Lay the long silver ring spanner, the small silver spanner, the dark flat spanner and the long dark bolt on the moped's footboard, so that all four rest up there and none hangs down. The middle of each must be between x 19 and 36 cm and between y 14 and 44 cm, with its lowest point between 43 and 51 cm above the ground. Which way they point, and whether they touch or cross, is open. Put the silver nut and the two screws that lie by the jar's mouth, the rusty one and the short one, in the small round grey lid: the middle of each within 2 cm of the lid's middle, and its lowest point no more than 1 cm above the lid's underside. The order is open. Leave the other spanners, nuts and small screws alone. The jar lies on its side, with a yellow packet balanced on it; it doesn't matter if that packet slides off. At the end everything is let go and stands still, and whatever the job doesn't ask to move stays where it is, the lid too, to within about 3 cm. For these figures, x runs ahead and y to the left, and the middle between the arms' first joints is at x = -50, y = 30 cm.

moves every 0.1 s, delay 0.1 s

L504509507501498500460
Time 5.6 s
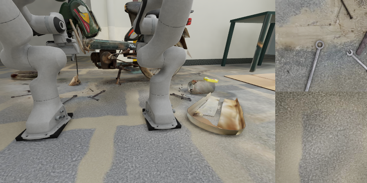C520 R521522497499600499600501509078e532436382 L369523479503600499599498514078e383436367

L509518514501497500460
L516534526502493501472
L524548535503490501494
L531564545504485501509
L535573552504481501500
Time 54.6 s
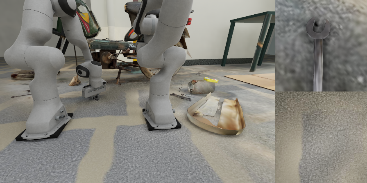C520 R521522497499600499600501509078e532436382 L412597478481597513557500582026e388445446

L501506501
L501506501
L500500500
hold
L500499500
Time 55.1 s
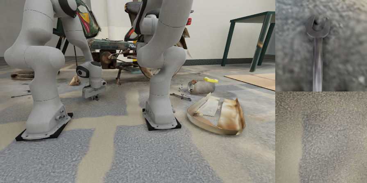C520 R521522497499600499600501509078e532436382 L412597478481597514558499582026e389446447

L500498499
L499497499
L499496499
L499496499
L499496499500500500495
L499496499500500500495
L499496499500500500493
L500496500500500500493
L500497500500500500493
L499497499500500500495
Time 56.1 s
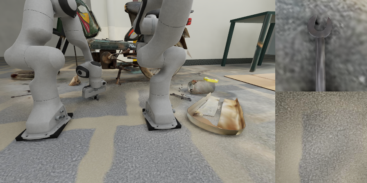C520 R521522497499600499600501509078e532436382 L412597478482597514557499582009e388446446

L499498498500501501495
L499498498500501501495
L499499498500501500506
hold
hold
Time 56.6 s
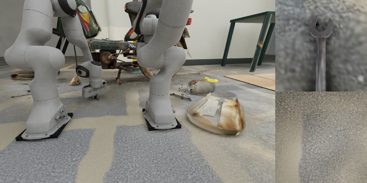C520 R521522497499600499600501509078e532436382 L412596478482597514557499582008e388445445

hold
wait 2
L500490501
L501481502
L505467506
L508457508
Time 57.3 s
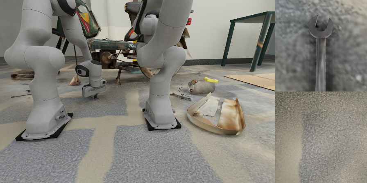C520 R521522497499600499600501509078e532436382 L412593479482597513558500582008e388442441

L513446512501503501500
L515439514501506502500
L516432515502509503500
L516427514502511504500
L520422514502514504500
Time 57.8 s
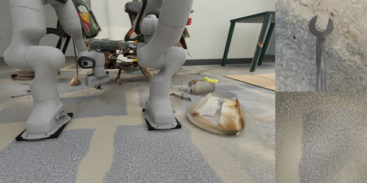C520 R521522497499600499600501509078e532436382 L421572486485598515563498577008e388434422

L524418515502516505500
L530416517501519505500
L536416519501520505500
L540418522500521504500
L542421524499521503500
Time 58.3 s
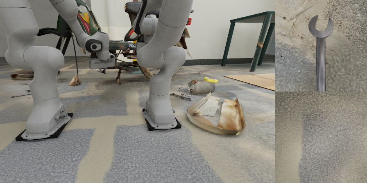C520 R521522497499600499600501509078e532436382 L432540495486596524580497560008e387430400

L542424528499522503500
L542426531498522503500
L540428536498522503500
L539429540497521503500
L537432546497521502500
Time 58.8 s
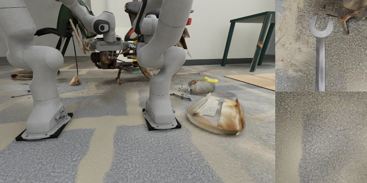C520 R521522497499600499600501509078e532436382 L446509507491594532594498534008e386430396

L536435552496521502500
L530441561496520502500
L525445569495519502500
L515452578495517501500
L508458585495515501500
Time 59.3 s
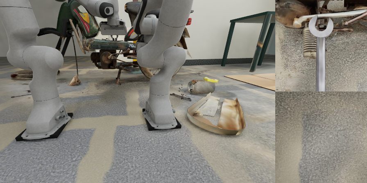C520 R521522497499600499600501509078e532436382 L453482526497593536600500508008e388431408

L498468591495512500500
L491474594495510500500
L485484597495506500500
L483490598494503499500
L485501592495501499500
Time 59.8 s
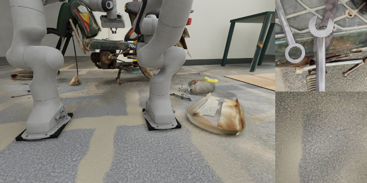C520 R521522497499600499600501509078e532436382 L445469557500593536600501496008e392438431

L488509586495501499500
L493521571496500499500
L496528559497500500500
L499532542
L500532529
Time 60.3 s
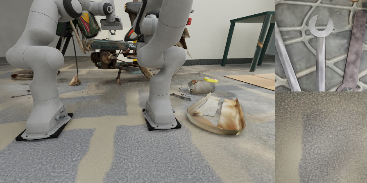C520 R521522497499600499600501509078e532436382 L440474580502594534600500495008e395452452

L500527517
L500522511
L500515508
L500510508
L499509507
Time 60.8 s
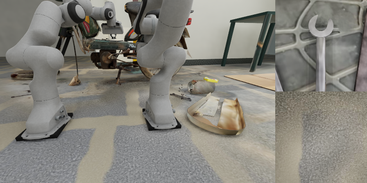C520 R521522497499600499600501509078e532436382 L440480583502595532600500495008e396456456

L499508507
L499508507
L499509507
L499508506
L500505505
L500502504
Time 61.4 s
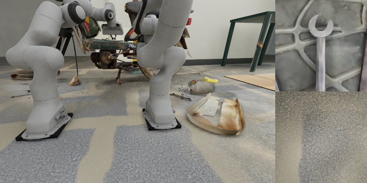C520 R521522497499600499600501509078e532436382 L440483584501595532600501495008e396457457

L500499502
hold
hold
hold
hold
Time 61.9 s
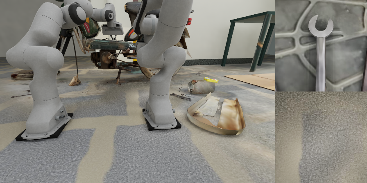C520 R521522497499600499600501509078e532436382 L440482585501594533600501495008e397458458

L500501498
L500501498
L500501498
L500501498
L500501498
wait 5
R510502499500504500460 L499498499499500500514
R521505498501507500460 L499495499499500500510
R538509496502516500466 L500487496500500500506
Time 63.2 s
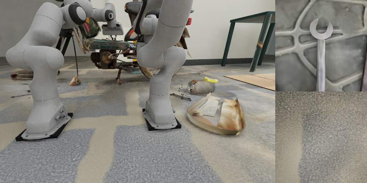C520 R522523496498600499600502508042e531436382 L440483584501595532600501496021e397458457

R551513495503524499488 L500479493
R563518494505534498507 L498467481
R570522493506542497500 L496458469
R571525492506547496500 L490456450
R570527492505550495500 L483459434
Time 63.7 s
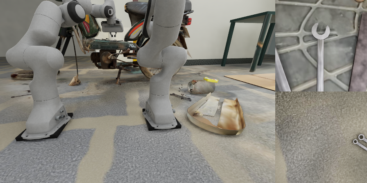C520 R544529495499600503594502466028e526436384 L440472579501594533600501496016e395452452

R567530494505550495500 L471472420
R566531495504549494500 L460484413
R561532496503544494500 L449497411
R556531497502540495500 L442508411
R548528499501532495500 L437518412
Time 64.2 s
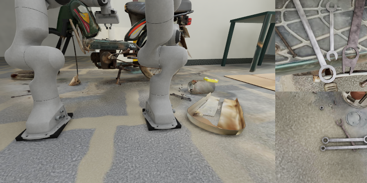C520 R568539492506600507558502419028e522433393 L430461553500595532600501497016e389436427

R541526501501526496500 L435522415
R535521503500520496500 L439520425
R531517504500515496500 L445517433502501497500
R526513505500511497500 L454513444503502496500
R522511506500508497500 L462511453503502496500
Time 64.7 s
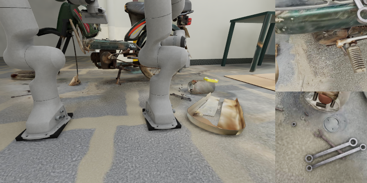C520 R579547491510599505536501407028e524430405 L411467528498596529600503498016e384430398

R515507506500505498500 L470509463503502496500
R511504506500503498500 L475508471503502496500
R508502506500502498500 L481506478503502496500
R506500506501502497500 L484504483503502496500
R506500505501501497500 L489502490503503496500
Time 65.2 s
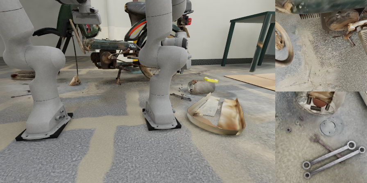C520 R582548491510599504532501405028e526430409 L403469517497596529600504498016e382430385

R506500505 L493501494503503496500
R505501504 L496500498503503495500
R503501503 L497500500503502495500
R502501502 L497499501503502495500
L497499501503502496500
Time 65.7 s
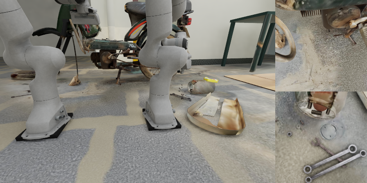C520 R583549493513599505532501405028e527429410 L402470515498595530600503497016e381431382

L496499500502502497500
L498499499
hold
hold
hold
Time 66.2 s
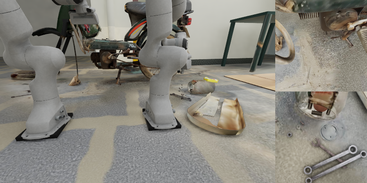C520 R583549493513599505532500405028e527429411 L401469515501595532600500496016e381431380

hold
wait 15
R500509505
R501518511500499500500
R503535520500497501500
R505550528499496501500
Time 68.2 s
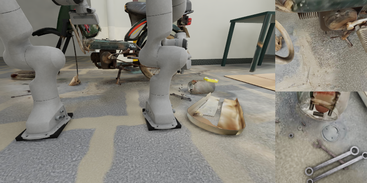C520 R583550495514599507533502406028e530430416 L401470515501595532600500495016e381431380

R510567538498495501500
R514578547498493502500
R518582550498493502500
R520583550498493502500
R520574545498495502500
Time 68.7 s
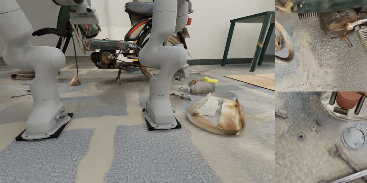C520 R585572507513599508542502409028e544435438 L401469515501595532600500495016e381431380

R520565539498496501500
R517550530498498500500
R514538524
R509524516
R507515510
